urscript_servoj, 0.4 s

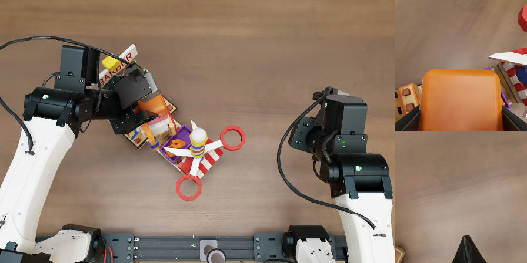R joints 0 56 54 -53 -1 18, 258 -245 200, 57 0 -82, -25 -95 -18, 0. L joints -9 80 70 -53 35 47, 300 100 218, 27 -62 -73, -91 -42 2, 54. Camera 32 -2 896, 29 -1 -96, 0 -100 1
servoj([-0.0010, 0.9827, 0.9415, -0.9276, -0.0136, 0.3172]) # right
rq_move(255) # right
servoj([-0.1645, 1.3878, 1.2138, -0.9270, 0.6064, 0.8195]) # left
rq_move(111) # left

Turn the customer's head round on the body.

servoj([-0.1089, 1.5586, 1.3790, -1.1460, 0.7567, 1.2214]) # left
rq_move(116) # left
